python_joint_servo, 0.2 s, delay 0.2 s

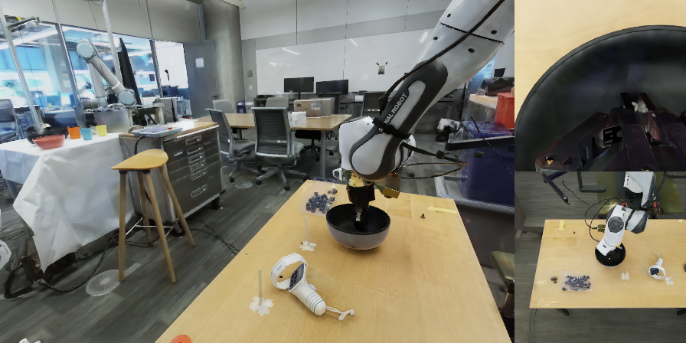R joints -13 38 -8 -115 2 146 -21, 517 -208 28, -15 -1 -99, 1 100 -1, 10. Camera 469 504 469, 47 -82 -33, -88 -48 -5
arm.servo_j([-0.227, 0.662, -0.133, -2.013, 0.039, 2.545, -0.362])
arm.gripper.move(0.010)

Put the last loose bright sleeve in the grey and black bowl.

arm.servo_j([-0.233, 0.670, -0.122, -2.007, 0.049, 2.550, -0.369])
arm.gripper.move(0.024)
